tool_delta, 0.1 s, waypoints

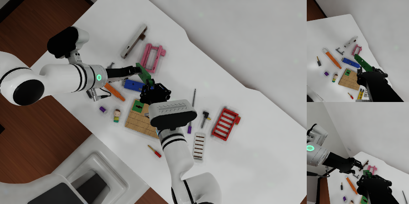R -9 592 133, -27 55 79, 96 22 17, 12. L -66 596 161, 45 85 26, 85 -50 16, 49. Camera 843, 0 99 13, 100 0 0

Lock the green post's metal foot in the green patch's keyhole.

R496493497503488487488 L508476505501494515501
